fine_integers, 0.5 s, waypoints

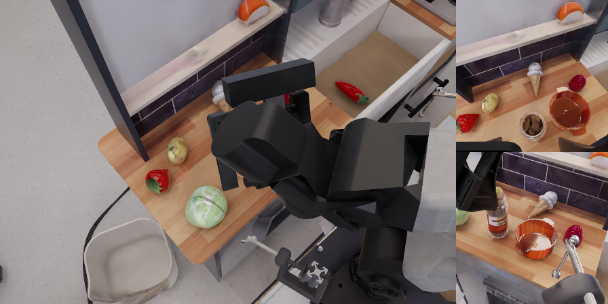R 230 37 214, 73 -29 -62, -38 -92 -2, 74. Camera 79 217 679, 34 -30 -89, -65 -76 1
22982,3660,21430,26453,-5343,12828,7400

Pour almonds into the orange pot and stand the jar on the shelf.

25626,3131,19208,24299,-5015,16354,7364
